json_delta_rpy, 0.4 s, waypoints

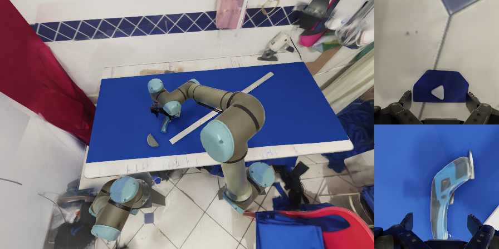R 436 140 86, 0 0 -100, -37 -93 0, 87. L 0 610 -826, 0 0 -100, -87 49 0, 87. Camera -123 30 1021, 47 -3 -88, -10 -99 -2

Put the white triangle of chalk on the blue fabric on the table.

{"right": {"position": {"x": 0.2, "y": 0.0, "z": -0.1}, "rotation": {"roll": 0.0, "pitch": 0.0, "yaw": -0.1}, "grip": 1.00}, "left": {"position": {"x": 2.1, "y": 0.6, "z": -21.5}, "rotation": {"roll": 0.2, "pitch": -0.1, "yaw": 0.6}}}
